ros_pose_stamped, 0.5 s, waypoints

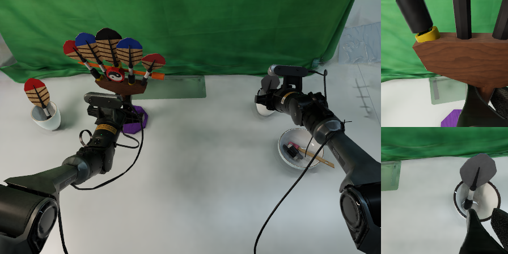R 526 -235 120, 66 4 -75, -2 -100 -7, 23. L 519 177 133, 96 -17 -24, -17 -99 0, 22. Camera 12 15 824, 51 -2 -86, -1 -100 2
right_pose: {position: {x: 0.5263, y: -0.2347, z: 0.1198}, orientation: {x: -0.934, y: 0.020, z: -0.354, w: 0.031}}
right_gripper: {position: 0.0226}
left_pose: {position: {x: 0.5192, y: 0.1774, z: 0.1334}, orientation: {x: 0.784, y: -0.068, z: 0.615, w: 0.052}}
left_gripper: {position: 0.0219}

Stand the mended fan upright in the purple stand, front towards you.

right_pose: {position: {x: 0.5263, y: -0.2347, z: 0.1198}, orientation: {x: -0.935, y: 0.021, z: -0.353, w: 0.031}}
right_gripper: {position: 0.0234}
left_pose: {position: {x: 0.5188, y: 0.1782, z: 0.1215}, orientation: {x: 0.790, y: -0.071, z: 0.607, w: 0.051}}
left_gripper: {position: 0.0000}
